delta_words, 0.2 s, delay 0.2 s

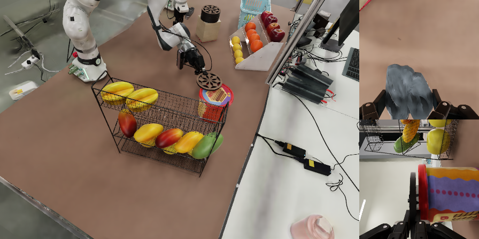R 181 699 804, 40 2 -92, 0 100 2, 10. L 36 808 1402, -3 100 1, -38 0 -92, 75. Camera 871, 5 81 58, 100 -6 0

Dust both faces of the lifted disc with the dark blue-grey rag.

R left 38 up 19 away 71 tipnear 1 ccw 4 close 10 L right 5 up 64 away 9 cw 1 tipright 1 close 40
